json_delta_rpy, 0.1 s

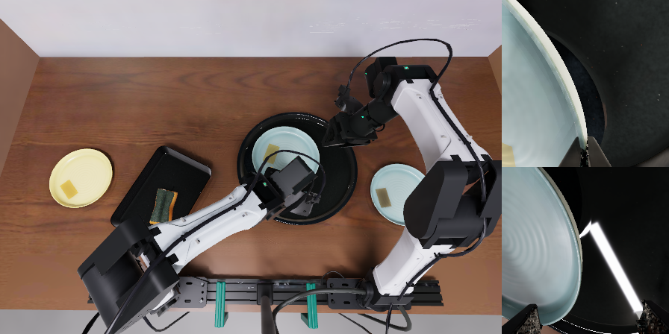R 365 -171 144, -8 42 -90, 15 -89 -43, 47. L 261 -24 93, 40 -14 -91, -85 31 -42, 3. Camera 63 32 797, 34 1 -94, 1 -100 -1

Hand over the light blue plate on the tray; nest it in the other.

{"right": {"position": {"x": -1.8, "y": 2.7, "z": -3.8}, "rotation": {"roll": 0.0, "pitch": 0.3, "yaw": 0.1}, "grip": 0.56}, "left": {"grip": 0.00}}
